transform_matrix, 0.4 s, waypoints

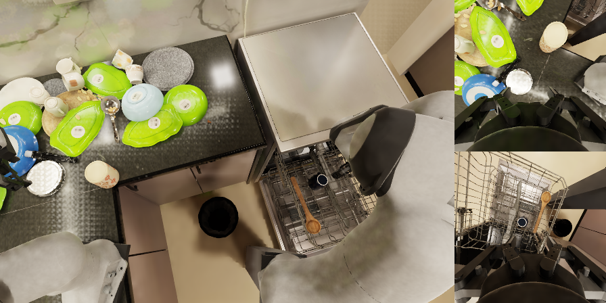R 379 -522 -13, -4 11 -99, -60 79 11, 72. L 244 518 185, 1 0 -100, -75 -66 -1, 85. Camera 100 -106 901, 33 2 -94, 7 -100 0
right matrix: -0.796 -0.604 -0.037 0.379 -0.604 0.789 0.109 -0.522 -0.037 0.109 -0.993 -0.013; gripper: 0.072
left matrix: 0.662 -0.750 0.012 0.244 -0.750 -0.662 -0.005 0.518 0.011 -0.005 -1.000 0.185; gripper: 0.085

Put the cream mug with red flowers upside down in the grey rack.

right matrix: -0.624 -0.780 -0.042 0.450 -0.780 0.619 0.092 -0.461 -0.045 0.090 -0.995 0.065; gripper: 0.084
left matrix: 0.663 -0.748 0.012 0.244 -0.748 -0.663 -0.004 0.518 0.011 -0.006 -1.000 0.185
